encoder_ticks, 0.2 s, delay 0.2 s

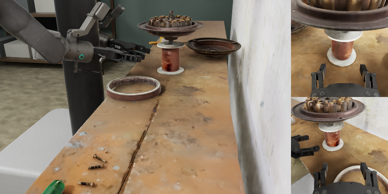R joints -23 37 -51 -81 5 -36 -8, 177 -46 95, 65 71 -27, 74 -67 1, 71. L joints 36 8 34 -65 7 -46 39, 180 122 60, 96 -1 -28, -1 -100 0, 72. Camera 429 -897 330, -22 90 -39, 97 23 -3
1785,2468,1466,1128,2109,1641,1957,71,2459,2143,2439,1308,2130,1519,2492,72

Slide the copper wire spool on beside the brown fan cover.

1785,2468,1466,1128,2109,1640,1957,72,2406,2143,2432,1287,2083,1578,2451,72
